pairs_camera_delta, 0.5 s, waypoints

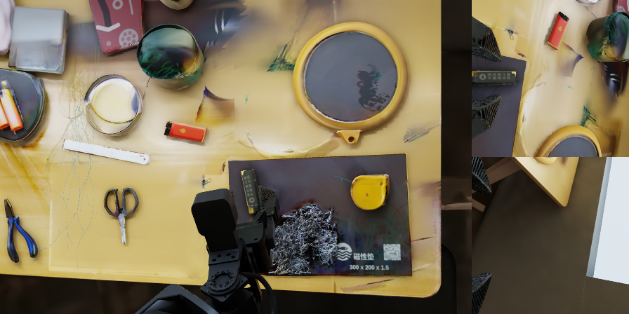R 567 -44 596, -19 -72 67, 91 -39 -17, 95. L 17 60 812, 8 -50 86, 96 -19 -20, 45. Camera 863, -21 -4 -98

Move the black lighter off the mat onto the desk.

L: position x=+7 y=+0 z=+45 rotation rx=+0.3 ry=-0.2 rz=+0.1 grip=-1
